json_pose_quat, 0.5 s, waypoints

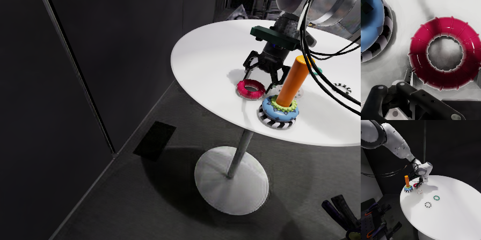R 664 61 6, -11 40 -91, 97 24 -1, 88. Camera 284 527 414, 62 -29 -73, -42 -91 1
{"arm": {"position": [0.664, 0.061, 0.006], "rotation": [0.171, -0.603, -0.768, -0.128], "gripper": 0.088}}

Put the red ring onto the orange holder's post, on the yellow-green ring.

{"arm": {"position": [0.662, 0.063, 0.007], "rotation": [0.173, -0.604, -0.767, -0.131]}}
